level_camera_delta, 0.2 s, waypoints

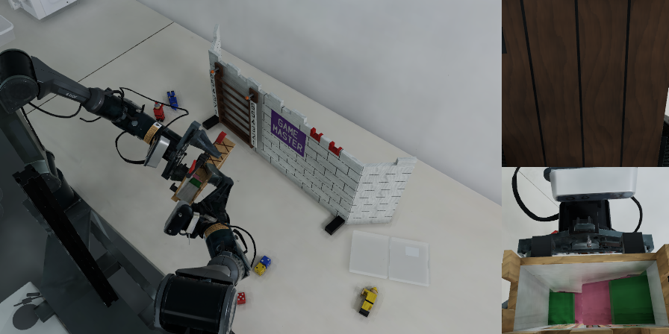R -120 810 571, -34 14 93, 53 -79 31, 99. L -114 844 645, 83 36 -44, -51 81 -30, 87. Camera 1010, -1 79 61, 100 1 0

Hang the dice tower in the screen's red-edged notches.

R500499500501500499446 L499500500501500500459
